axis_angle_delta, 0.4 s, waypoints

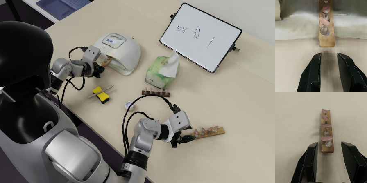R 326 -260 40, 71 -57 -42, -63 -78 1, 33. L 359 193 18, 75 8 -65, 11 -99 0, 21. Camera -57 -358 739, 46 39 -80, 63 -77 -1

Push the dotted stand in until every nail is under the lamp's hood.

right position: 0.0 0.0 0.0; rotation: 0.09 0.00 -1.00 0.1; gripper: 3.4
left position: 1.2 -0.1 0.3; rotation: 0.45 -0.50 -0.74 0.7; gripper: 0.9
